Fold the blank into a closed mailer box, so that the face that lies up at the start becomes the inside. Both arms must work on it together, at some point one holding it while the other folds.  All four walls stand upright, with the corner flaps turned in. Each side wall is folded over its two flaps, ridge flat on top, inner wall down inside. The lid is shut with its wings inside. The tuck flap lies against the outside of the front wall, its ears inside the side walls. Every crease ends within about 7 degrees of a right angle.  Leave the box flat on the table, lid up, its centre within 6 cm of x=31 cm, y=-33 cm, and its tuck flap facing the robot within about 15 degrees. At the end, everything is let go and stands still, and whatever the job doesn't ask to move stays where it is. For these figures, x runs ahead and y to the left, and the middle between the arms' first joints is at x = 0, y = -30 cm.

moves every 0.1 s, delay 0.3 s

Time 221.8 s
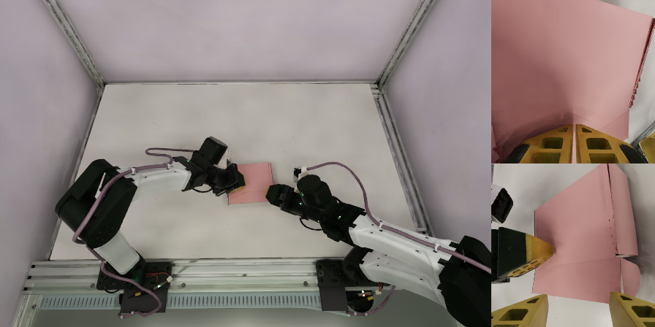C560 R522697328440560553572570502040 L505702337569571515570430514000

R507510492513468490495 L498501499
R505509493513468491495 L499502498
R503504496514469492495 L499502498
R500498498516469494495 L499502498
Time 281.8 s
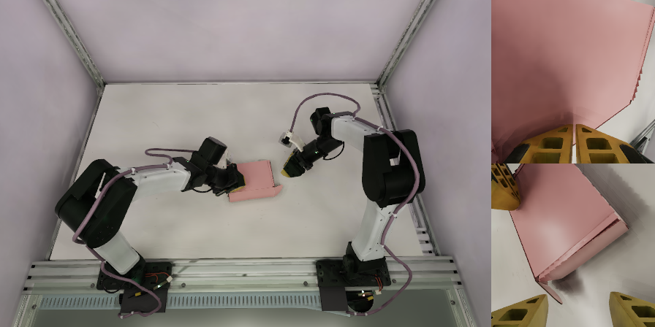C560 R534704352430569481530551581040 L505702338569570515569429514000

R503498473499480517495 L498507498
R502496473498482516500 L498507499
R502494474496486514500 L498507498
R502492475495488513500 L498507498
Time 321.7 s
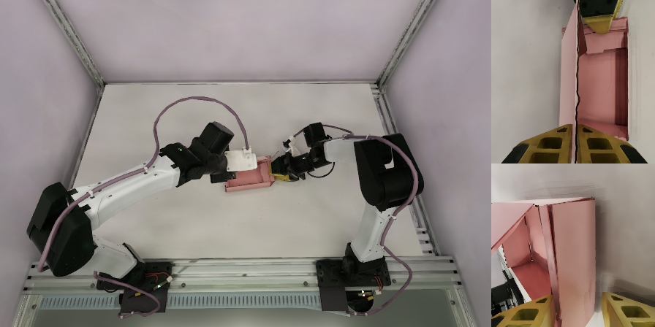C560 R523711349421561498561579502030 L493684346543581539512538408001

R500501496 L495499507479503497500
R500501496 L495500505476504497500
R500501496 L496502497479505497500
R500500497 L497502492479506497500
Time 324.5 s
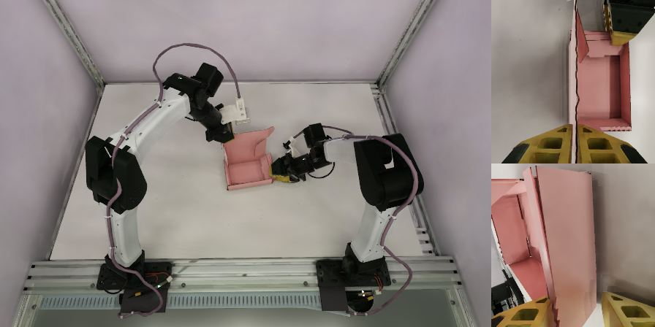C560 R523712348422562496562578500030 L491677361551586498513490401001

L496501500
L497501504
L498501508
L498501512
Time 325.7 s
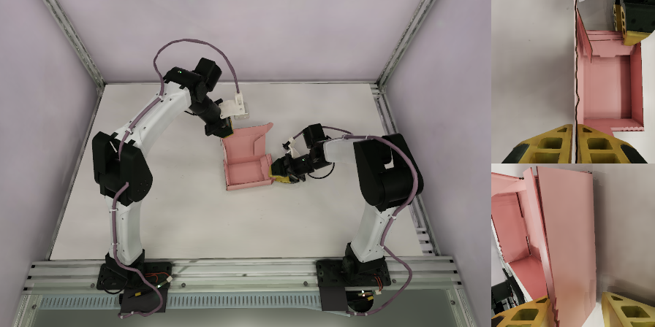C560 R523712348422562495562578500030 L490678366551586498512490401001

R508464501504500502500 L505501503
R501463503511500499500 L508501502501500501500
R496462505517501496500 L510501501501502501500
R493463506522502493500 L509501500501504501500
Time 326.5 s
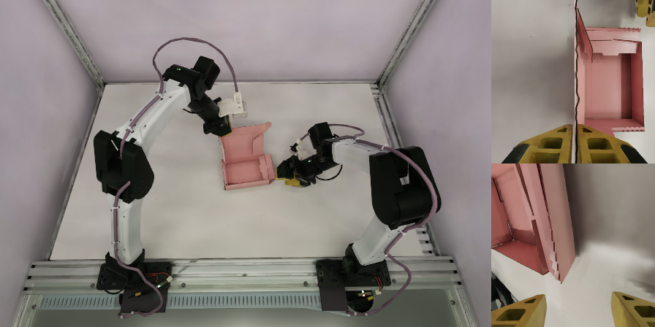C560 R531707341435576498576565497044 L489678367550586497512489401001

R483472522527505491500 L514502492500508500500
R480473525527505492500 L512502493500506500500
R479473528527506492500 L510502493499505500500
R479473531528506493500 L509502493499504500500
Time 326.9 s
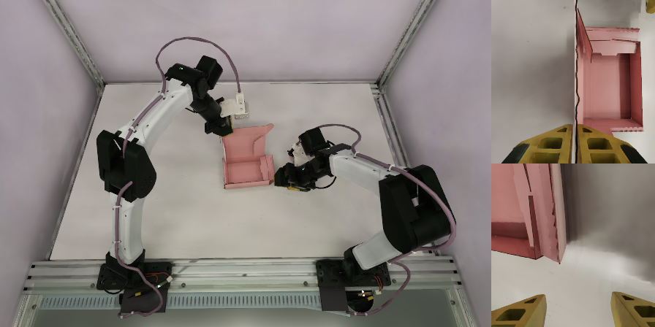C560 R531707337454588509589546503044 L490677367550587495506491401001

R479472532528506493500 L509503494499503500500
R479471533528506494500 L508503494
R478470534528507494500 L508503494
R478471535527507495500 L507503494
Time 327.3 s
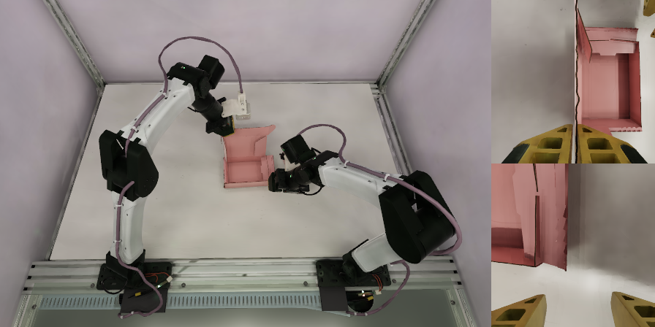C560 R530708338473594523596526507044 L491677366549587494504491401001

R477472536526507495500 L505503496
R476471535522505500500 L503503498
R473467537523505501500 L502503499
R471466537524505501500 L501503499
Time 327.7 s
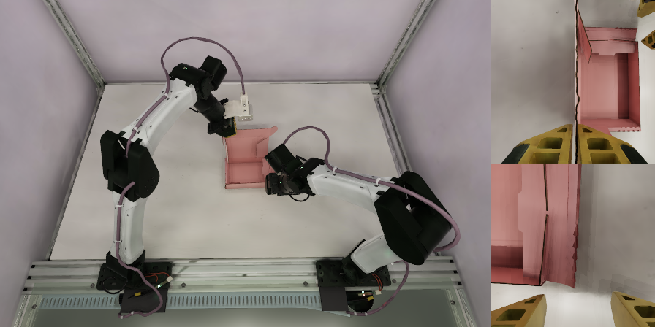C560 R530709339490593536599508507044 L492677365549587493502491400001

R470467534521504504500 L501503499
R471467531518503508500 L501503499
R472466529515502512500 L501503499
R472467527514501514500 L500503500
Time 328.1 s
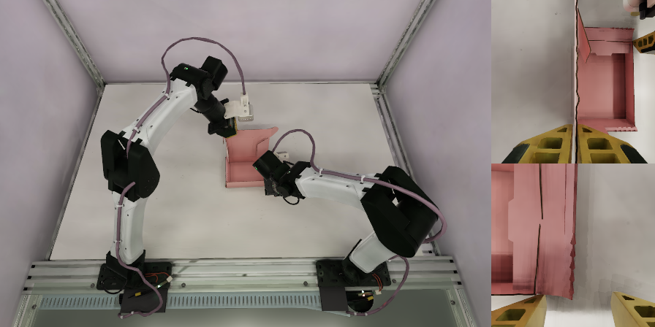C560 R531710342505589546600492505044 L492677365550587493502491400001

R471468526513501514500 L500503500
R471468526513501514500 L500503500
R471469526513501514500 L500503500
R473473522511500514500 L500503500
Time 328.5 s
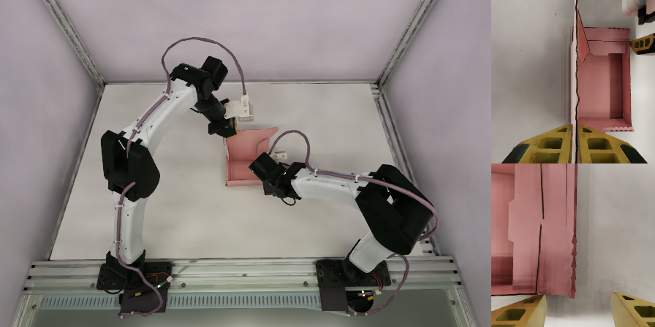C560 R531709343509587549599488504044 L493677365550586493502491400001

R480481514508499511500 L500502500
R486487508505499508500 L499502500
R490489504503499506500 L499502500
R493492502502499504500 L499502500
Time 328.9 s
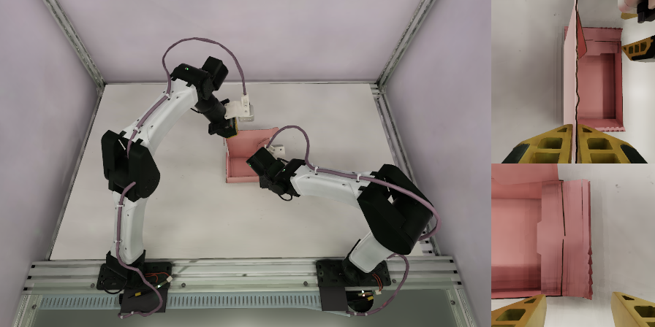C560 R527705348504583556600494502044 L493677365550586492502490400001

R495495500 L499502500
R497500498 L499502500
R499502498 L499502500
R499502498 L499502500
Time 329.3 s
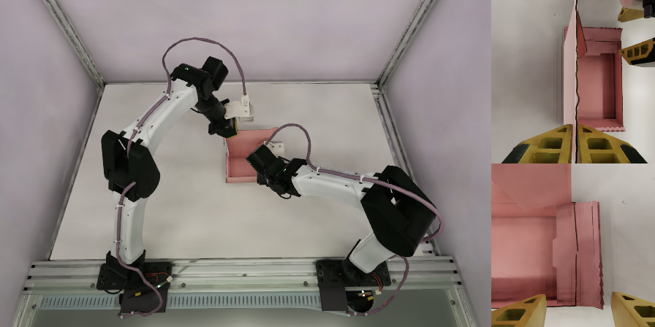C560 R524702351500580559600499501044 L493677365550586492502490400001

R500502498 L499502500
R500502498 L499502500
R500502498 L499502500
R500502498 L499502500
R500502499 L499502500
L499502500
L499502500
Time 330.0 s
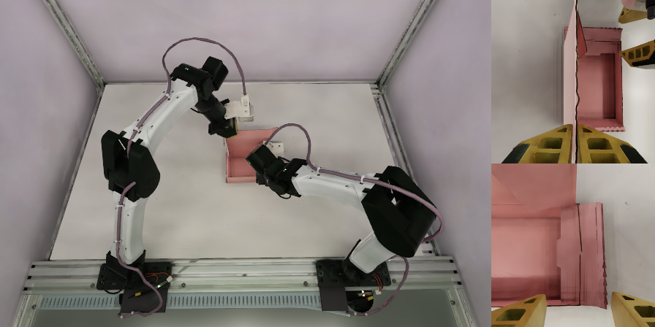C560 R524702350499580559600500502044 L493677365550586492502490400001

L499502500
L499502500
L499502500
L499502500
L499502500
L499502503501500500500
L499502506
L499502509503500500500
L499501512503500501500
R501501504499500500514 L498501515504500501500
R502502509499500500514 L498501517505500501500
R502502513499501500508 L497501517506500501500
R502503516 L496502519506500501500
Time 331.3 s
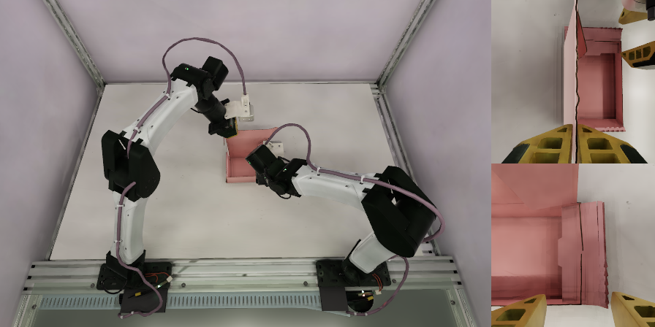C560 R524702350498581559600500502050 L493677366550586493502491400001

R502506517 L496502521507500501500
R502507515 L496502521507499501500
R502507513 L496501520507499501500
R502507512499500498500 L496498519508499501500
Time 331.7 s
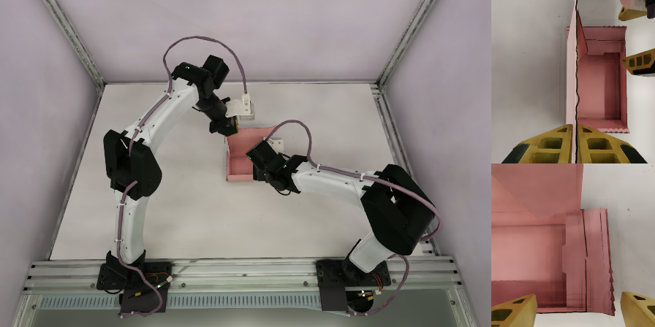C560 R523701354498581559600502501058 L493678367550586494501492400001

R502508511 L496497518507499500500
R502509512 L496496517507499500500
R503508509 L496495516507499500500
R503508507 L496495515507499500500
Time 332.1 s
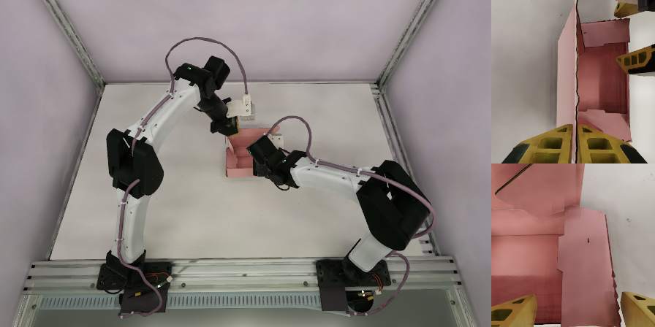C560 R523701357498581559600502500058 L494679368549587494501492400001

R502507504 L496494515507499500500
R502507504 L496494513506499500500
R502507504 L496495511505499500500
R502507503 L497495508503499500500
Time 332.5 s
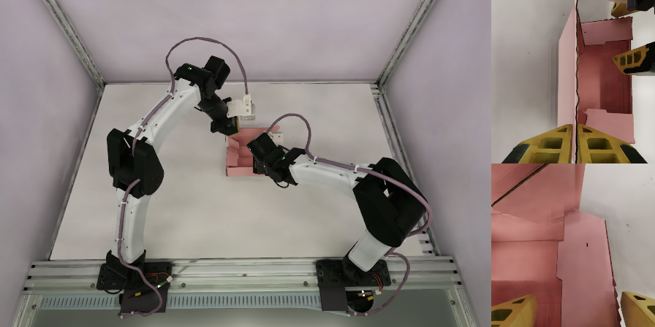C560 R523701358499581559600502499058 L494680369549587495500494400001

R502506503 L497496504
R501503502 L498497501
L498498498
L498498498
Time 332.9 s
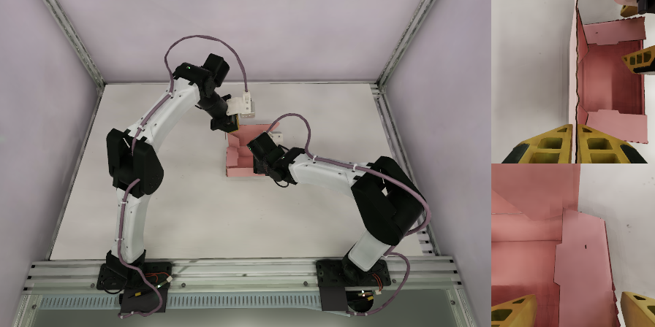C560 R524703359500581558600500500058 L493679372549587500501499400001

L498498498
L499498498
L500498497
L501498497
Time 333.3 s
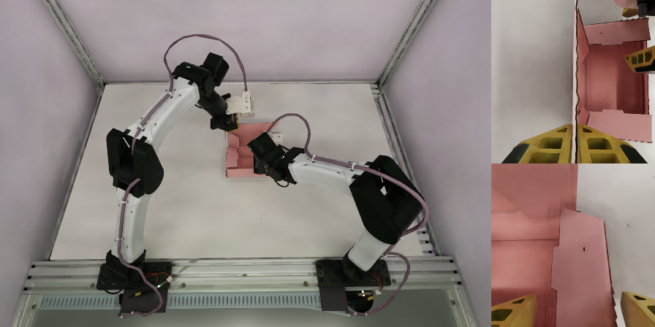C560 R524703359500581558600500501058 L493679373549587500501499400001

L501498497
L501499497
L501499497
L501499497
L501499497
L501499497
L501499497
L501499498
L501499498
L501499498
L501499498
L501499499
L501499499
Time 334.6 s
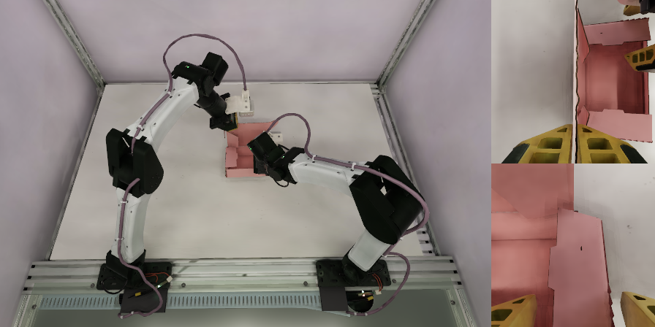C560 R524703359500581558600500501058 L493679373549587500502499400001

hold
R501493499
R502486498
R503480496
R506477493
R510478492500500505495
R511480493502501511495
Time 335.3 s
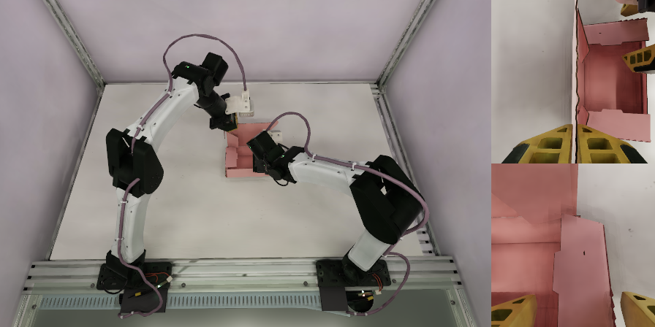C560 R523701360499581559600501501058 L493679373549587500502499400001

R509487497503501516495
R504497499504500519495
R496503502504500521495
R491501504505500523495
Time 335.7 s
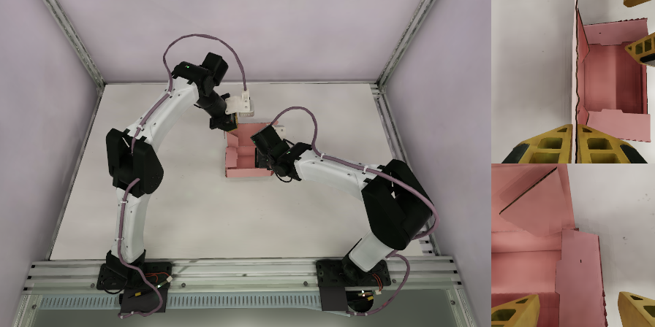C560 R525696361495579561600507499053 L493679373549587500502499400001

R489496506507500524495
R489494507507500524495
R490492505507499521495
R491491505506499518495
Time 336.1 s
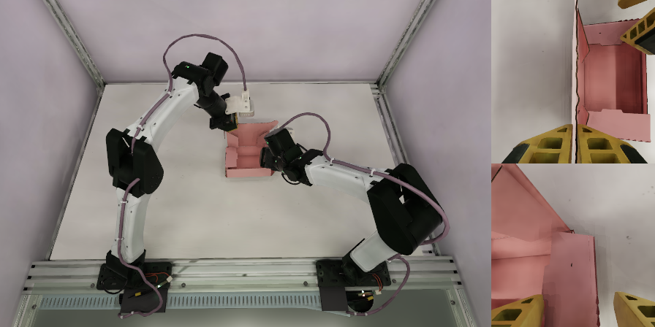C560 R525700363482576563597525498046 L493679373549587500502499400001

R492493504506499515495
R493495503505499513495
R495498500503499509495
R496500497501499506495
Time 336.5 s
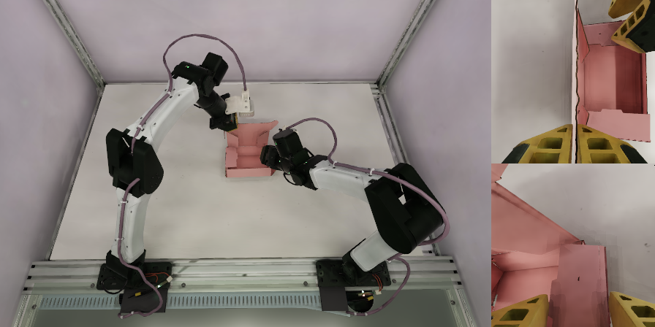C560 R524700365472570566592538498040 L493679373549587500502499400001

R498503495500499504495
R499505494499499503495
R500505493499499502495
R501506493499499502495
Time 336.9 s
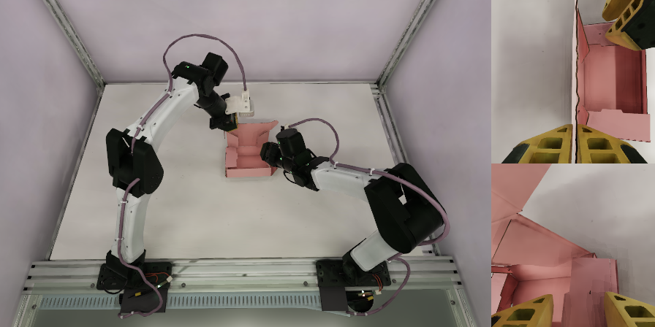C560 R522698368468565569589545499032 L493679373549587500502499400001

R501505494499499501495
R500501497500499501495
R499497499501500501495
R499497500501500501495
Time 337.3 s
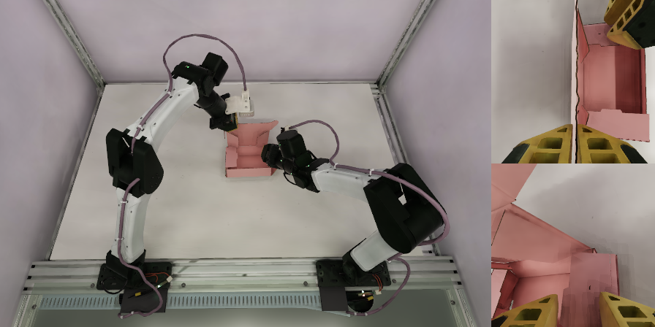C560 R522700366467565568589546499026 L493679373549587500502499400001

R500498500500500501495
R500498500500500500495
R500498500500500500495
R500498500500500500495
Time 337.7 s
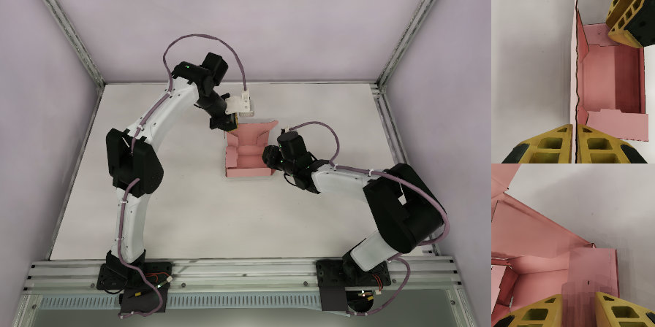C560 R522700366466565568588547500019 L493679372549587500502499400001

R500498500500500500495
R500498500500500500495
R501498500500500500495
R500498500500500500495
